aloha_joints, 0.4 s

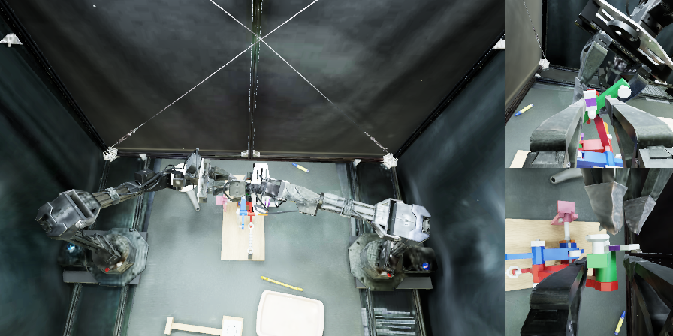R joints -17 6 -2 -16 50 -16, 195 14 249, 38 49 -78, 90 -1 43, 34. L joints 45 -4 40 60 -56 -56, 196 52 276, -1 -100 0, -98 1 22, 20. Camera -218 11 1249, 43 -1 -90, 2 -100 2
[0.780, -0.065, 0.699, 1.042, -0.973, -0.980, 0.33, -0.302, 0.113, -0.043, -0.287, 0.868, -0.276, 0.57]

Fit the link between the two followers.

[0.652, -0.337, 0.968, 0.853, -0.914, -0.483, 0.46, -0.255, -0.002, -0.029, -0.281, 0.979, -0.259, 0.58]
